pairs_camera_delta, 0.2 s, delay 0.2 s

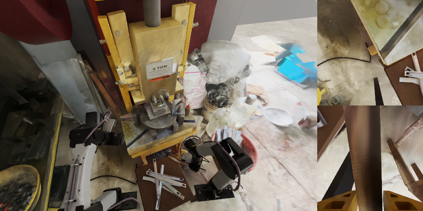R 248 423 872, 9 74 66, 48 -62 62, 22. L -253 176 687, 8 27 96, 99 7 -10, 94. Camera 1603, -3 -64 -77

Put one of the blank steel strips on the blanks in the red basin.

R: position x=+71 y=-6 z=+7 rotation rx=-0.3 ry=+12.0 rz=+15.0 grip=-22 | L: position x=+49 y=+34 z=+30 rotation rx=-1.5 ry=+7.4 rz=+14.4
